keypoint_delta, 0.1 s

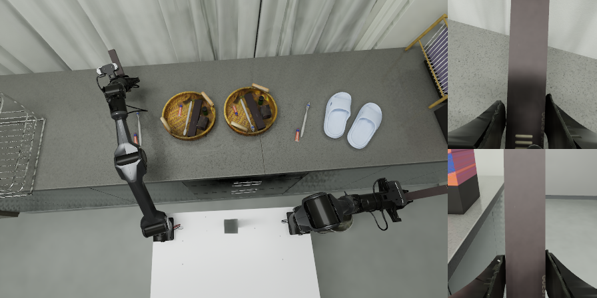R 626 897 126, 98 11 14, 15 0 -99, 28. L -474 887 637, -25 65 72, 94 -1 34, 27. Camera 1017, -3 94 33, 100 3 0

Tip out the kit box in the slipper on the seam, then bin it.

R500500500495500532505500468 L500500500496500499504500502
